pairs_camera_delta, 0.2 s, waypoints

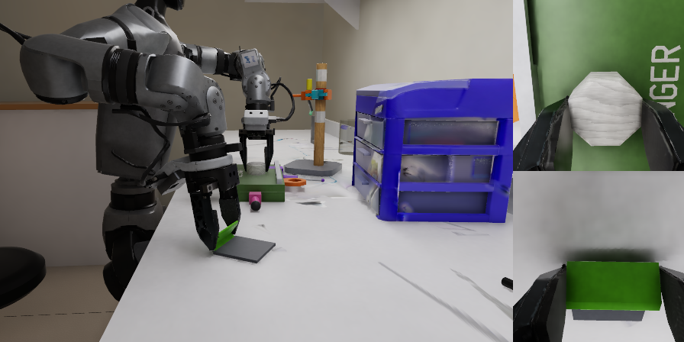R -46 84 510, 16 98 14, 42 -19 89, 54. L 0 -9 798, 0 100 -10, -100 0 2, 38. Camera 208, 0 -98 -21

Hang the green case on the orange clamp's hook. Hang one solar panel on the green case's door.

R: position x=+0 y=+0 z=+0 rotation rx=-0.1 ry=+0.1 rz=+0.0 grip=-41 | L: grip=-38
